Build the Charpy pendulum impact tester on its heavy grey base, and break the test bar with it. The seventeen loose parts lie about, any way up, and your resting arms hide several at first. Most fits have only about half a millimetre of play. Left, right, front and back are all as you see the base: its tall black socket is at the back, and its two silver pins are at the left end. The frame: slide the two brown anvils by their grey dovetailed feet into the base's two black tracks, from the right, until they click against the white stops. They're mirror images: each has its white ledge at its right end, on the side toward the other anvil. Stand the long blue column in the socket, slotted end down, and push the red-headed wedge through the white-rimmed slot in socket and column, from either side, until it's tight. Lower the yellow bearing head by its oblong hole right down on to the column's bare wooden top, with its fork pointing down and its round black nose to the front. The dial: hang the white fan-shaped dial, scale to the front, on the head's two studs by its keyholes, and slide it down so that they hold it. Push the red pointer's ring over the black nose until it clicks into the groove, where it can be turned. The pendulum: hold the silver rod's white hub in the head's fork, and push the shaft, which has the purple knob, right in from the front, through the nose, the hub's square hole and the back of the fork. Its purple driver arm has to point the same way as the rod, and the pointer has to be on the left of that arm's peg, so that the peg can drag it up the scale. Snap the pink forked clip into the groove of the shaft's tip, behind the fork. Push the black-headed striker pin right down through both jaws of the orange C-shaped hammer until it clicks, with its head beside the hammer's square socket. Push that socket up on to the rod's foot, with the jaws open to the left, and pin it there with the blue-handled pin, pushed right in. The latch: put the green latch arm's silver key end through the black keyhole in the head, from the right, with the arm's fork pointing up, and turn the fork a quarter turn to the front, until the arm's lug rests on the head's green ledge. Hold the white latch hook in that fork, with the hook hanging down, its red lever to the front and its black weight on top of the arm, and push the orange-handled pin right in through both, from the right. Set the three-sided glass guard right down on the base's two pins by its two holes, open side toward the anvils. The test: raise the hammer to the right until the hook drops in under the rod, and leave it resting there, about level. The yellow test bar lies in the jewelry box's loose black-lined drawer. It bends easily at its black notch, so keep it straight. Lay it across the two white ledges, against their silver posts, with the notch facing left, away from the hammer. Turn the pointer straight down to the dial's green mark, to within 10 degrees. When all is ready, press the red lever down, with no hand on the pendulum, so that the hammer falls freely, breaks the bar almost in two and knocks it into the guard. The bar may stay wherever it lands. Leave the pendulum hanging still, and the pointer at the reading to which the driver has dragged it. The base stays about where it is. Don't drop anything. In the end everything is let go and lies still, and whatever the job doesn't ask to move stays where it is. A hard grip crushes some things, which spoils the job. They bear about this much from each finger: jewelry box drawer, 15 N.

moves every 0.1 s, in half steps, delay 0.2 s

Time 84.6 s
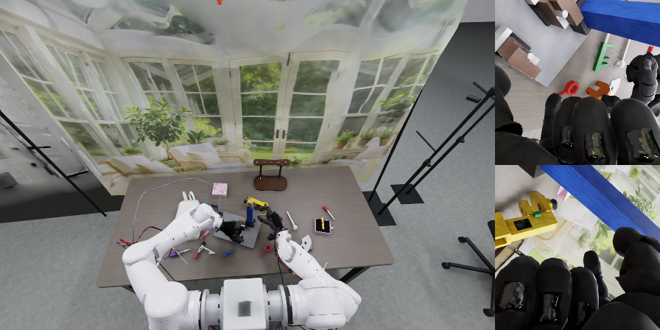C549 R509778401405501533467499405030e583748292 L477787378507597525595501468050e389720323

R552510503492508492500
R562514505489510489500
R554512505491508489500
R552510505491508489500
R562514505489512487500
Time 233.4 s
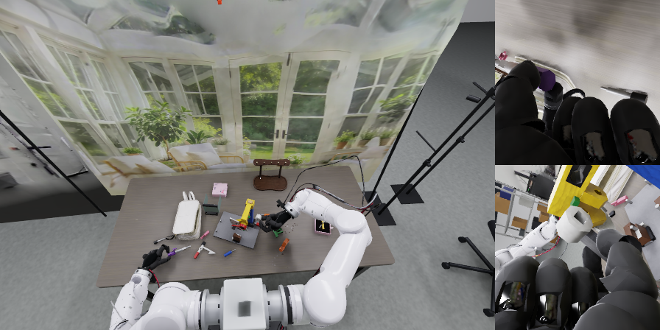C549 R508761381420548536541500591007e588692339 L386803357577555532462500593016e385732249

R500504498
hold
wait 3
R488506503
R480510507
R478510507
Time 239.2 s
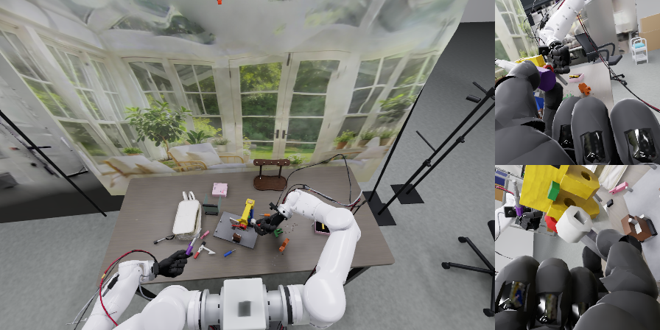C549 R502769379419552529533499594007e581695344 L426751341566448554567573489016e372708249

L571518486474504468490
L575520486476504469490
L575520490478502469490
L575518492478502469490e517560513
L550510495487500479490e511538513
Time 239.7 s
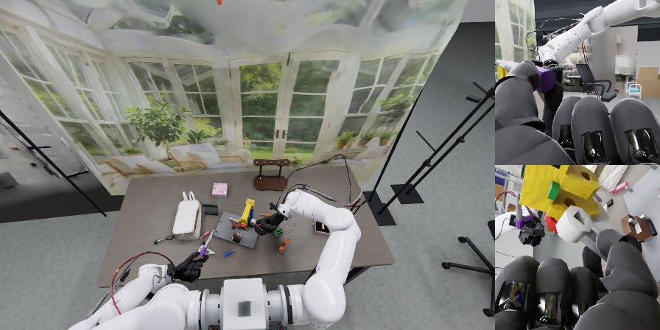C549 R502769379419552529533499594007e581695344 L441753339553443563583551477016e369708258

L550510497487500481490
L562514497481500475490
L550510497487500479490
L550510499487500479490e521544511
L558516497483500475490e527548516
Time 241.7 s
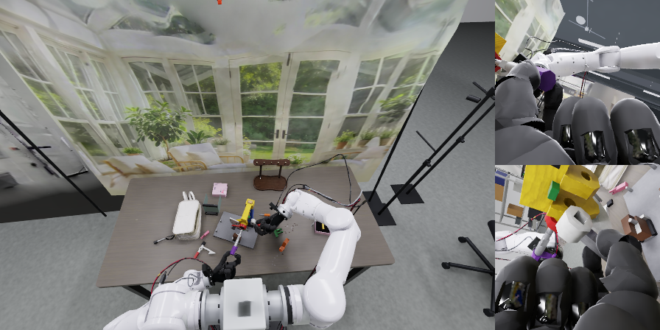C549 R502769379419552529533499594007e581695344 L475763343527448581595499468016e384738268

hold
hold
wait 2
R498502502502502500497
R494502504
R494502504502504498497
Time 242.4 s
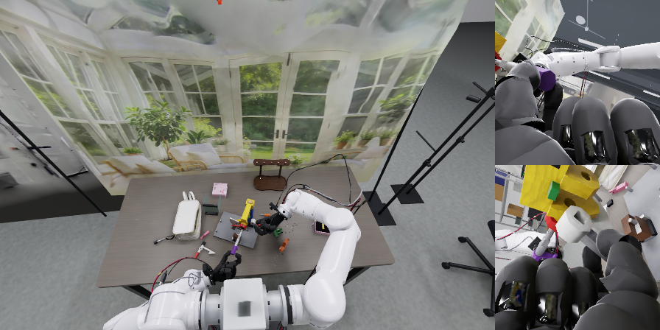C549 R502769379419552529533499594007e581695344 L475763343527448581595499468016e384738270

R494502504
R496500502
R498500502
hold
R498500500
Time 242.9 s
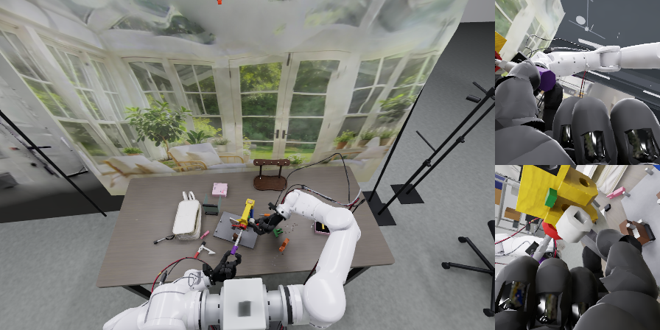C549 R500769380420551532536498593007e581695344 L475763343527448581595499468016e384738270

R498500502
R496500502
R496500502
R496500502e504508496
Re506508496
R498500500
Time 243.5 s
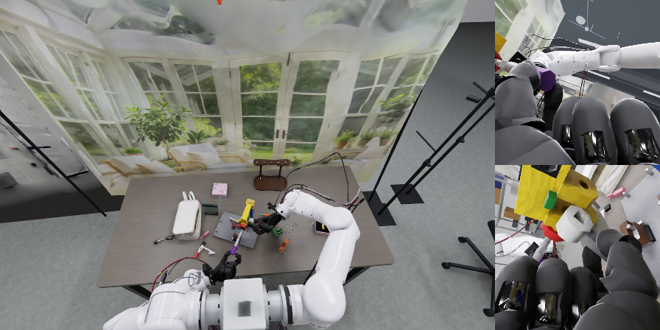C549 R499769380420552532536497593007e580695344 L475763343527448581595499468016e384738270

hold
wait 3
R498500500502502500497
R498500500504504502497
R500500500500500500497
R500500500500500500497
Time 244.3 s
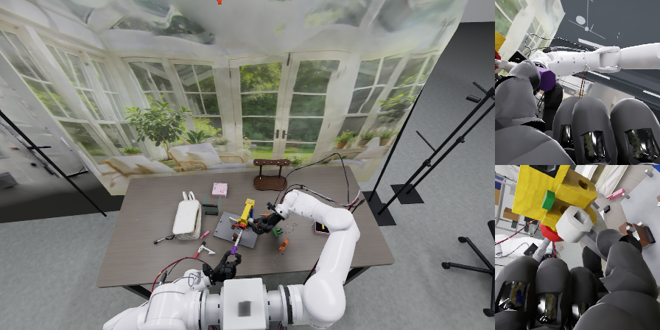C549 R499770381421551533537497593007e580696344 L475763343527448581595499468016e384738270

hold
hold
hold
hold
hold
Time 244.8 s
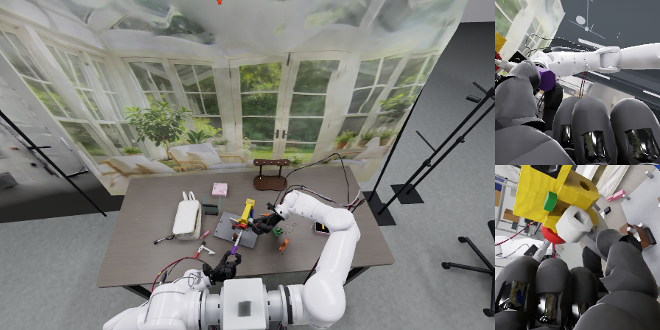C549 R498770380421551533537497593007e581696343 L475763343527448581595499468016e384738270

R502500502504500502497
R502500502506502504497
hold
hold
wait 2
R496500502
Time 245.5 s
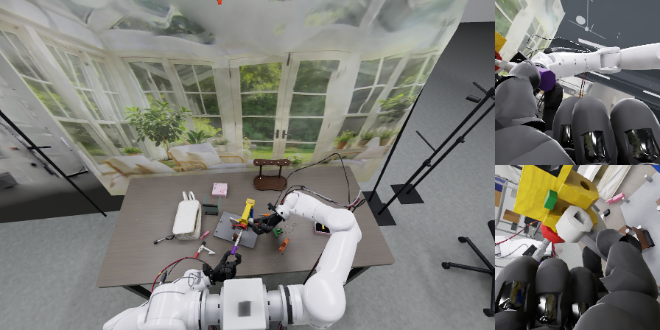C549 R499770381420549535538495593007e582696343 L475763343527448581595499468016e384738270

R492500502
R490500503
R490500503
R490500505
R488498505
R488498505
R490498505498500500497
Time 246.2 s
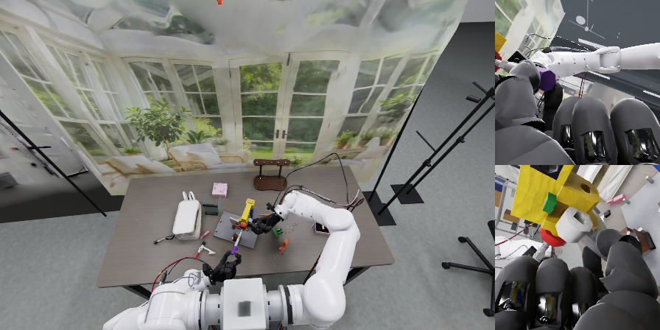C549 R497770381420549535537495593007e580697344 L475763343527448581595499468016e384738270

R490498505
R490500505
R488498505e498510500
R488498505e498510500
R492498504
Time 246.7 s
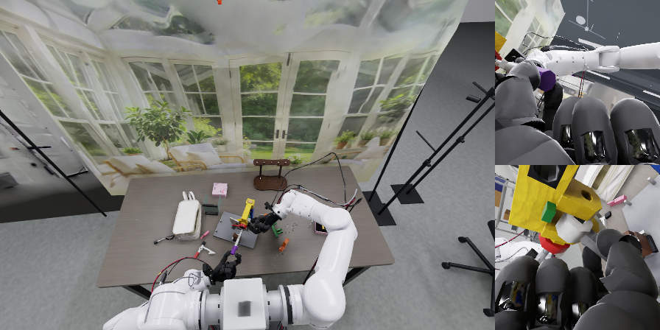C549 R495770382420549534537496593007e579697345 L475763343527448581595499468016e384738270

R494500504
R494500504
R494500504
R496500502
R496498502
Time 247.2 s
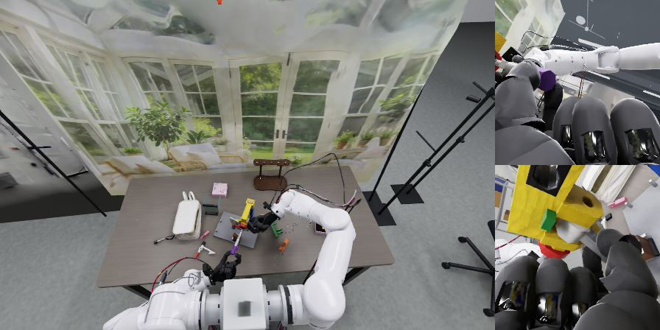C549 R493770383420549534537496593007e578698345 L475763343527448581595499468016e384738270

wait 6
L500500506496498500490
L499498510494496500490
L502496504
hold
hold
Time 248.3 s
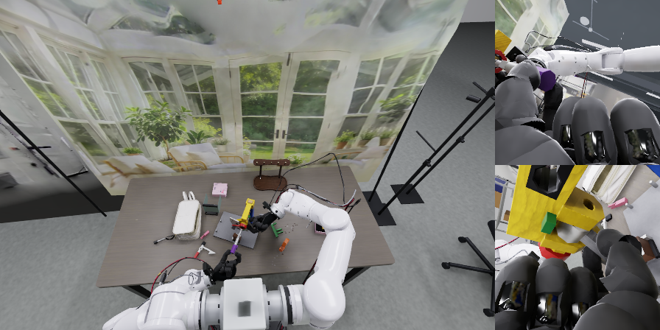C549 R492770383420549535537496593007e578698345 L475763345526450583595498469016e383738270

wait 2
L502500504
L502500508
L502498508
L502500506
L504500504e495496518
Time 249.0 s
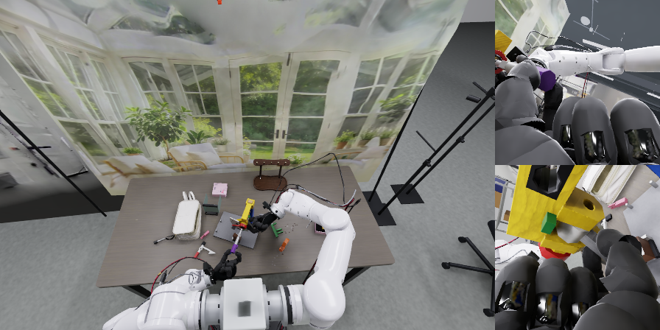C549 R492770383420549535537496593007e578698345 L475763345526450583595498469016e383738270

L504500504e493494520
hold
L502500502
hold
L502500504
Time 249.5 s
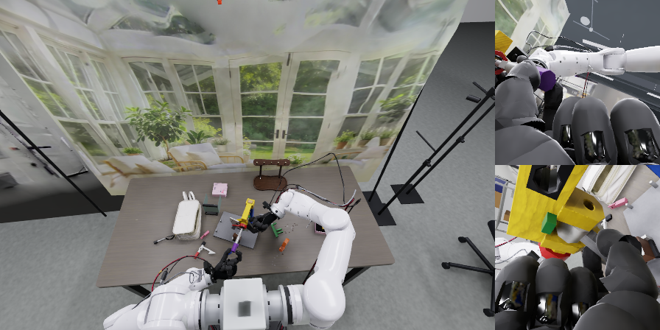C549 R492770383420549535537496593007e578698345 L476763346526450583595498469016e383738272

L504502506
L506502508
L506500508e497498520
L506500508e495496520
L504500506
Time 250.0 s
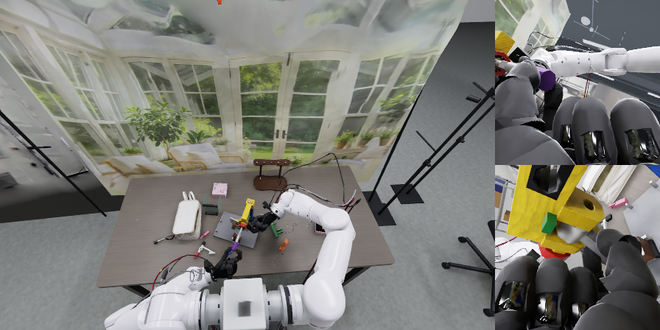C549 R492770383420549535537496593007e578698345 L476763348525450583595498470016e383738273

L504502508
L506502508
L506500508
L506500508
L506500508
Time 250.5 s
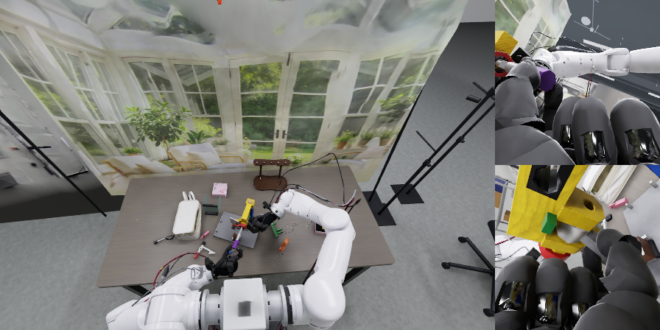C549 R492769383420549535537496593007e578698345 L477763350526450583595498470016e383738276

L506500508e499498518
L506500508e499498520
L504502508
L504502508
L506500508
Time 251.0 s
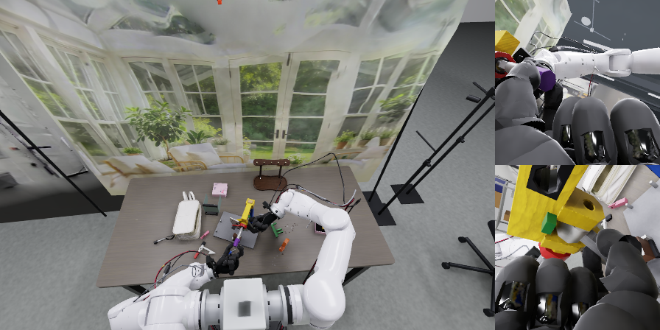C549 R492769383420549535537496593007e578698345 L478763352526450583595498470016e383739279

L506500508
L504500506
L504500504
L502500504
L502500504e497496514
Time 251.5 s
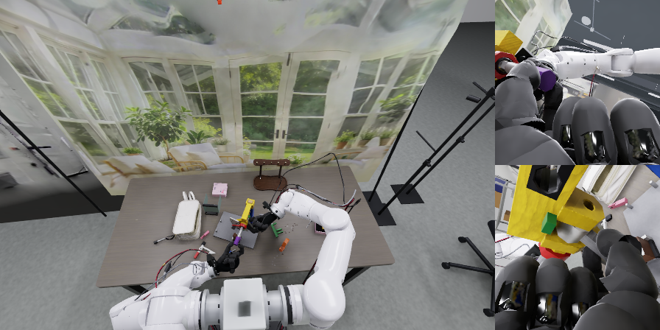C549 R492769383420549535537496593007e578698345 L479763354526450583595498469016e384739280

L502500504e497496516
L502502502
L502502502
L502500504
L504500506
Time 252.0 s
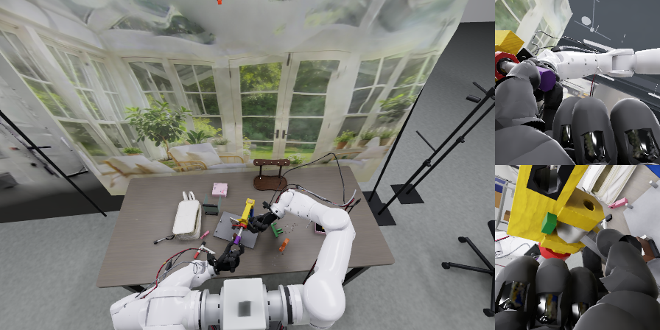C549 R492769383420549535537496593007e578698345 L479763355526450583595498469016e384739282

L504500508
L504500508
L502502508
L502502506
L502500506e497496516
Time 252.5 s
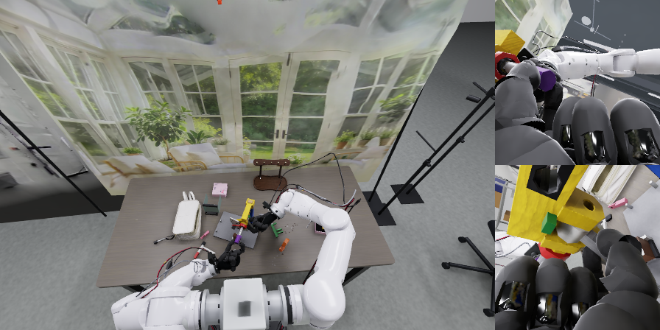C549 R492769383420549535538496593007e578698345 L480763356526450583595498469016e384739283

L502500506e497494516
L502502504
L502502504
hold
L502500504
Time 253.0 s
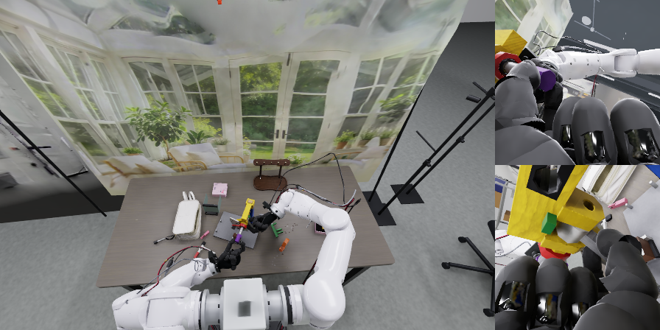C549 R492769383420549535538496593007e578698345 L480763358526450583595498469016e384739285

L502500504
L502500504
hold
L502500504
hold
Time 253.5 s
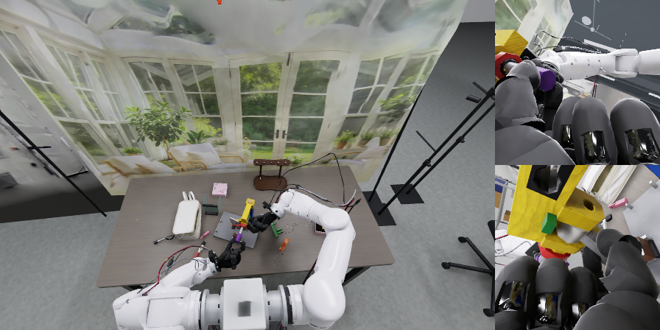C549 R492769383420549535538496593007e578698345 L480763358526450583595498469016e384739285

hold
Le497496510
Le497496510
hold
hold
hold
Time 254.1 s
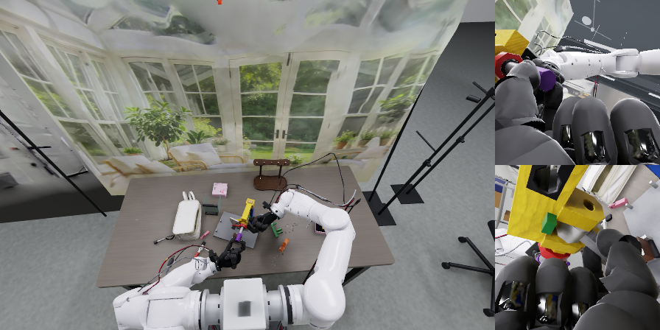C549 R492769383420549535538496593007e578698345 L480763359526450583595498469016e384739287

R500500500500500498518
R500500500500500498518
R500500500500500500512
hold
hold
hold
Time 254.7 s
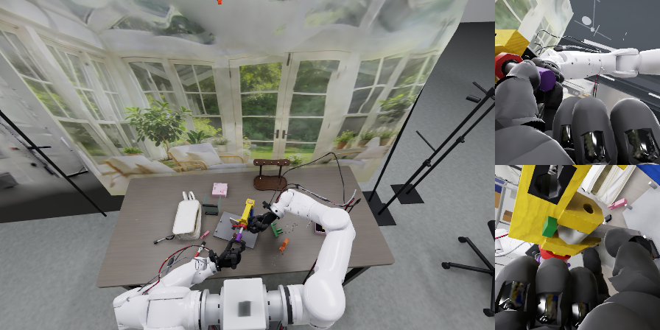C549 R492769383420549535538496593019e578698345 L481763359526450583595498469016e384739287

hold
hold
hold
hold
hold
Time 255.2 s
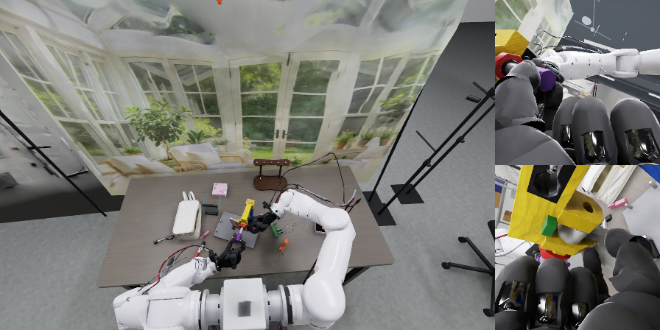C549 R492769383420549535538496593019e578698345 L480763359526450583595498469016e384739287

hold
hold
hold
hold
R514498495
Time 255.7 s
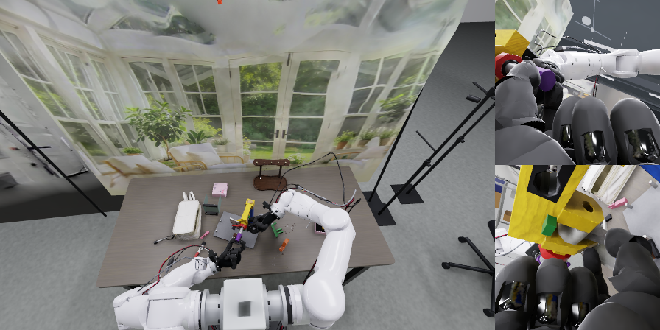C549 R492769383420549535538496593019e578698345 L480763359526450583595498469016e384739287

R529496490
R524496493
R520496495
R520494493
R524494493
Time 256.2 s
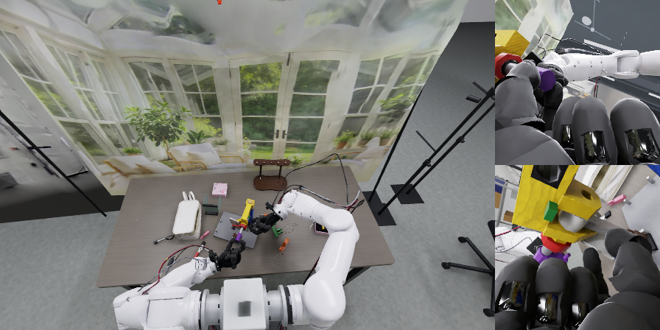C549 R496769381420550535538496593019e581698343 L480763359526450583595498469016e384739287

R514496497
R512496497
R512496497
R516496497
R516496495
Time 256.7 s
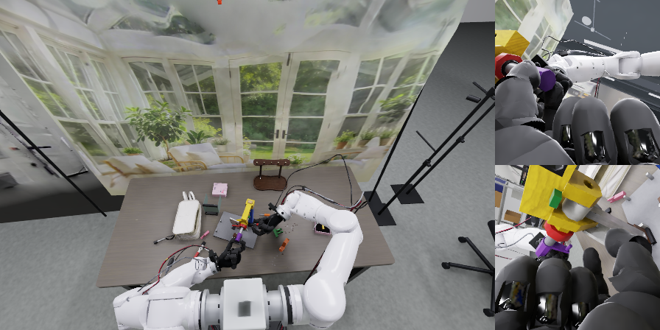C549 R499769380420550534538496593019e583697342 L480763359526450583595498469016e384739287

R516496495
R510496499
R504498500
hold
hold
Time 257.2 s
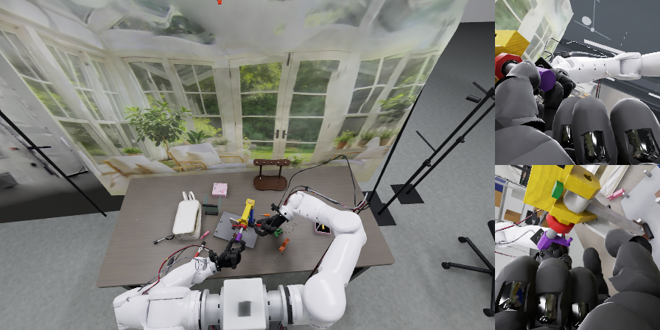C549 R503768379420550535538496593019e586696340 L480763359526450583595498469016e384739287

hold
hold
hold
hold
hold
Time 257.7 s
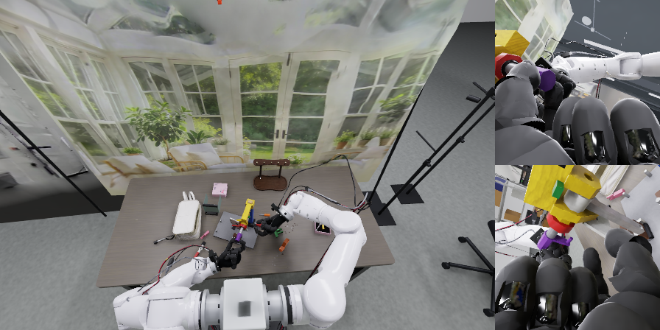C549 R503768379420550534538496593019e586696340 L480763359526450583595498469016e384739287

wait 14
L502502504502500504490
L502502506504500506490
L502502506
L502500504
L502500504
L502500506
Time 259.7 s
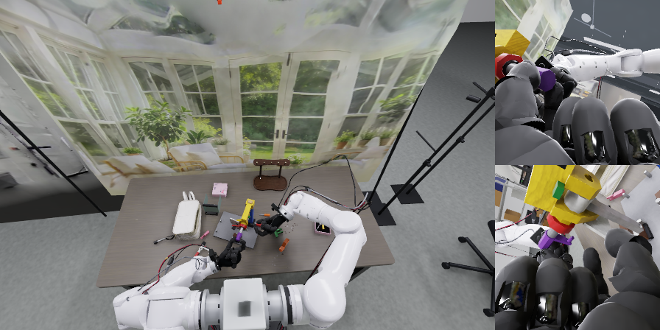C549 R503768379420549535538496593020e586696340 L481763360527450582595501469016e384739287

L502500506
L502500506
L502500506
L502500506
L502502506
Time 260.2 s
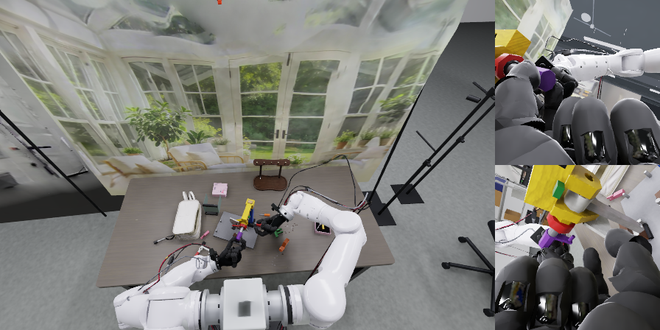C549 R503768379420549535538496593020e586696340 L481763360527450582595501469016e384739288

L502502506
L502502506
L500500500
hold
hold
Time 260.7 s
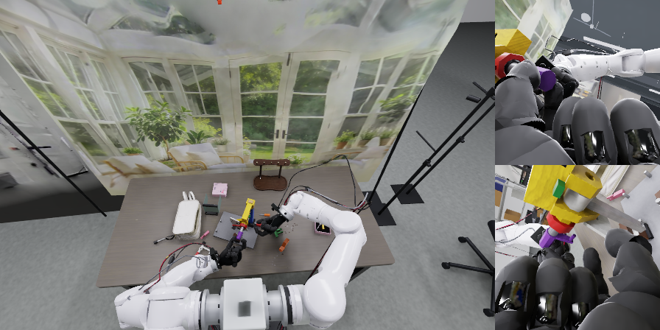C549 R503768379420549535538496593020e586696340 L482763361527450582595501469016e385739288

hold
hold
L500502502500500496490
L500502500500500494490
L502502498500500492490
L502502498500500492490
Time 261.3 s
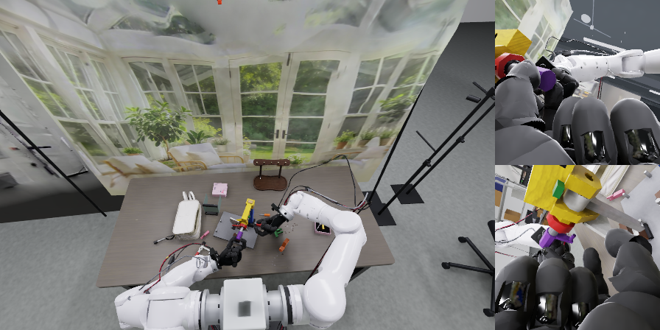C549 R503768379420549535538496593020e586696340 L481763361526449582595500469016e385739288

hold
hold
hold
hold
hold
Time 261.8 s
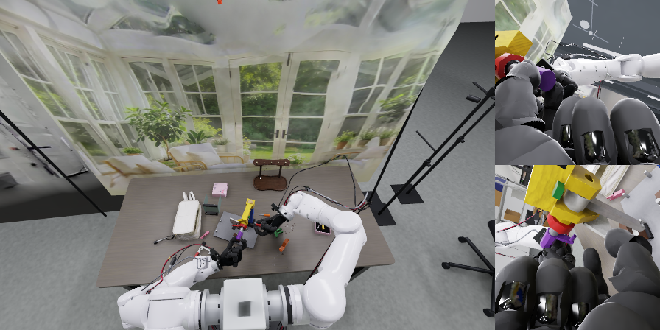C549 R503768379420549535538496593020e586696340 L482763361524448582595497470016e387741288

L502500500500500502490
L502500502
hold
L500500504
L500500506
L502500506
L502500506
L502500506e495494512
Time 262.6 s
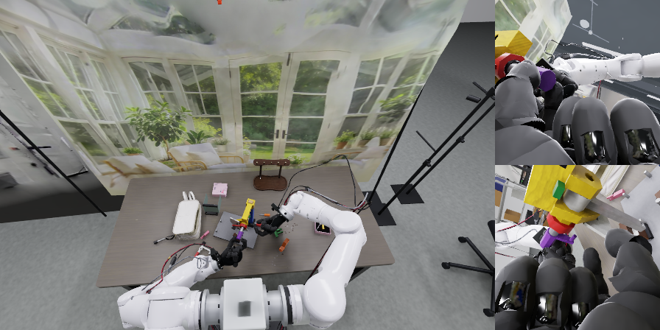C549 R503768379420549535538496593020e586696340 L482763361525448582595497469016e387741289

L500500508e495492514
L500500508
L502500508
L503500510
L503500510
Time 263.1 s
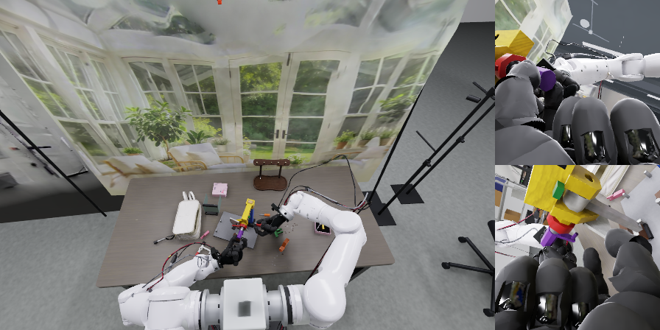C549 R503768379420549535538496593020e586696340 L482763363525448582595497469016e387740291

L503500510
L504500508
L504500508
L501500510
L501500510
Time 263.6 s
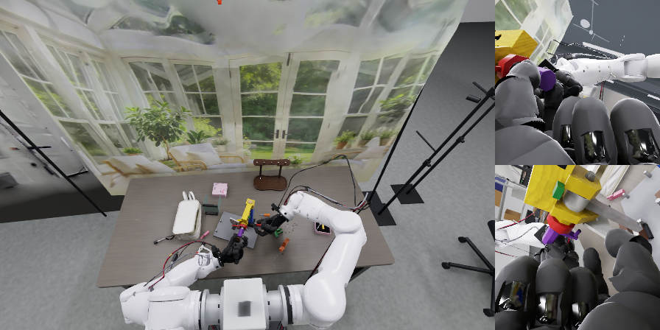C549 R503768379420549535538496593020e586696340 L483763364525448582595497470016e388741292

L502500508
L502500506
L502500508e497494512
L502500508e497494514
L502502506
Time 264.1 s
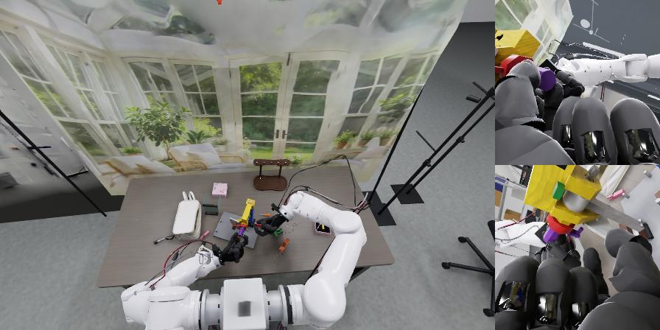C549 R503768379420549535538496593020e586696340 L484763366525448582595497469016e388741293

L500502506
L500502508
L500500500
hold
hold
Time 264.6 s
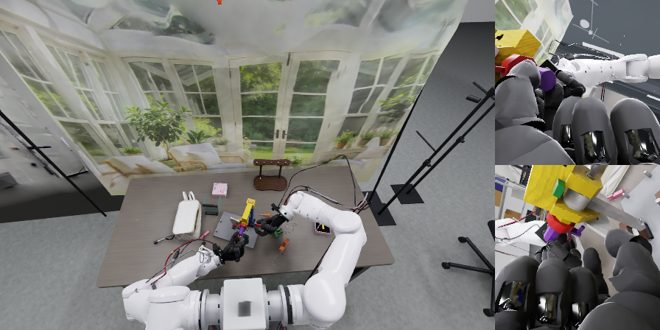C549 R503768379420549535538496593020e586696340 L484763367525448582595497469016e389741294

hold
hold
L500500502500500500519
L500500502500500500519
L500500502500500500514
hold
